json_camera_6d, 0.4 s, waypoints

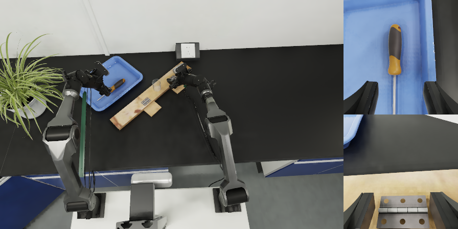R 7 -209 1155, -64 -27 72, 68 -63 37, 48. L -337 -148 1029, 21 -3 98, 70 70 -13, 46. Camera 968, 0 -47 -88
{"right": {"position": [0.007, -0.209, 1.155], "rotation": [-0.351, -0.725, -0.593, 0.682, -0.632, 0.368], "gripper": 0.048}, "left": {"position": [-0.337, -0.148, 1.029], "rotation": [0.682, -0.710, -0.174, 0.699, 0.703, -0.130], "gripper": 0.046}}

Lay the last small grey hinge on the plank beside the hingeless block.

{"right": {"position": [0.000, -0.204, 1.170], "rotation": [-0.361, -0.717, -0.596, 0.681, -0.639, 0.358], "gripper": 0.038}, "left": {"position": [-0.337, -0.149, 1.029], "rotation": [0.682, -0.710, -0.176, 0.699, 0.704, -0.129], "gripper": 0.046}}
